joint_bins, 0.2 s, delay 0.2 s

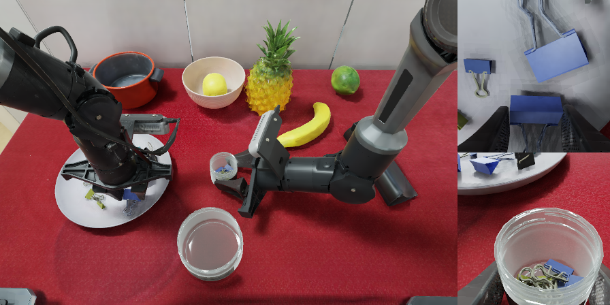R joints 29 131 -34 -41 -64 -3, 266 -8 26, 30 85 -44, 94 -34 -1, 51. L joints -36 104 -42 6 33 -45, 212 162 41, 3 7 -100, 5 -100 -6, 32. Camera -2 -22 458, 59 2 -81, 2 -100 -1

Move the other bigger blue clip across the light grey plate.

128 128 128 128 128 128 120 128 128 128 128 128 128 66
